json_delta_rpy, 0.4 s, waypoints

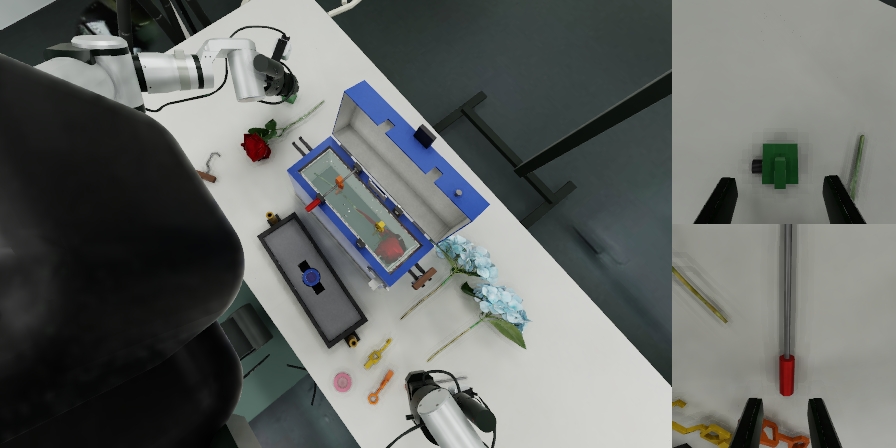R 225 -429 52, -3 1 -100, -45 -89 0, 31. L 422 457 82, 45 28 -85, 54 -84 1, 61. Camera 202 -124 894, 12 18 -98, 82 -58 0

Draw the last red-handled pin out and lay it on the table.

{"right": {"position": {"x": 33.0, "y": 112.4, "z": 56.8}, "rotation": {"roll": 11.3, "pitch": -2.1, "yaw": 10.5}, "grip": 0.37}, "left": {"position": {"x": -0.7, "y": -0.3, "z": -0.1}, "rotation": {"roll": -0.1, "pitch": 0.1, "yaw": 0.0}}}
